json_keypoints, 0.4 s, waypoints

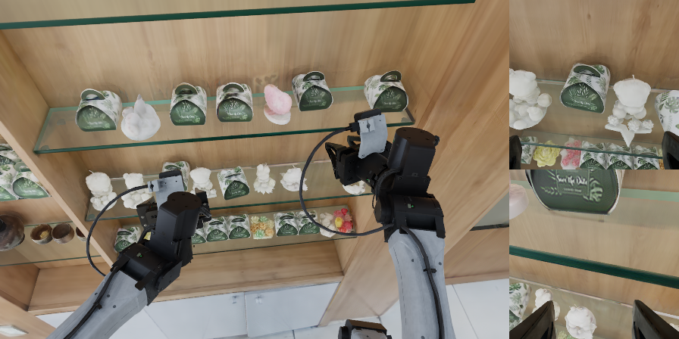R 337 -227 245, 91 28 -31, 28 -96 -2, 50. L 319 128 138, 91 11 -39, 12 -99 2, 92. Camera -118 1 761, 62 -7 -78, -11 -99 0
{"right": {"points": [228.2, -260.8, 282.0, 327.5, -193.9, 246.1, 347.4, -261.0, 244.5]}, "left": {"points": [209.3, 115.4, 185.0, 325.9, 72.7, 138.8, 311.9, 184.0, 137.0]}}

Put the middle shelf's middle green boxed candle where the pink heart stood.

{"right": {"points": [251.4, -229.8, 371.0, 327.2, -137.7, 334.1, 365.3, -195.4, 333.0]}, "left": {"points": [219.6, 19.4, 110.2, 345.9, -16.2, 93.5, 327.2, 93.2, 88.3]}}
